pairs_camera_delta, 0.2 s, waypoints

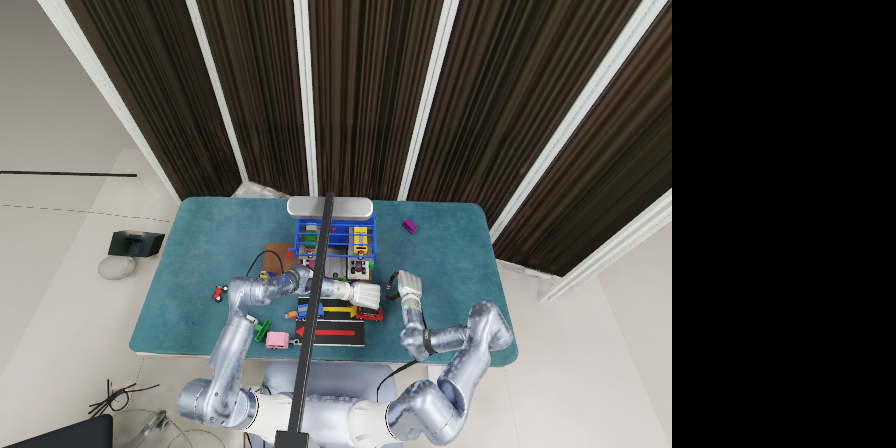R 188 230 1234, -72 22 66, 26 -80 54, 45, tips -24 92 114, -39 129 134, -34 77 77, -48 82 64, -65 80 58. L 98 294 1247, -5 56 82, 99 12 -2, 81, tips -3 80 134, 10 148 148, 13 82 72, 32 78 72, 49 80 66. Camera 1273, 0 -57 -82

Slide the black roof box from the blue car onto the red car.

R: position x=+9 y=+0 z=+0 rotation rx=+0.1 ry=+0.0 rz=+0.0 grip=+6 thumb thumb_x=+0 thumb_y=+0 thumb_z=-1 index index_x=+0 index_y=-1 index_z=+0 | L: position x=+4 y=+2 z=-9 rotation rx=+3.2 ry=+0.5 rz=-0.3 grip=+7 thumb thumb_x=+0 thumb_y=+0 thumb_z=+0 index index_x=+0 index_y=+0 index_z=+0
